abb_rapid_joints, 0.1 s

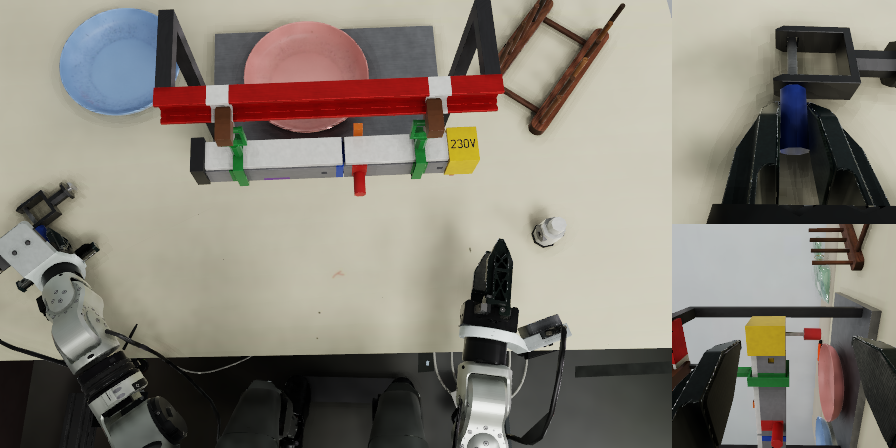R joints 8 0 -11 -33 97 5 -17, 306 -208 138, 99 -15 2, 2 -1 -100, 62. L joints -32 18 42 18 -5 37 8, 347 404 11, 67 55 -49, 66 -74 7, 14. Camera 136 -21 830, 28 1 -96, 2 -100 0
T_ROB_R: MoveAbsJ [8.1,0.1,-10.6,-33.1,96.9,4.7,-16.6], vmax, fine, tool0;
T_ROB_R: g_MoveTo 62.5;
T_ROB_L: MoveAbsJ [-32.2,18.1,41.9,18.2,-4.9,36.9,7.9], vmax, fine, tool0;
T_ROB_L: g_MoveTo 13.8;

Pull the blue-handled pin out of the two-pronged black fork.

T_ROB_R: g_MoveTo 64.3;
T_ROB_L: MoveAbsJ [-32.2,18.0,41.9,18.2,-4.8,36.9,7.9], vmax, fine, tool0;
T_ROB_L: g_MoveTo 0.0;
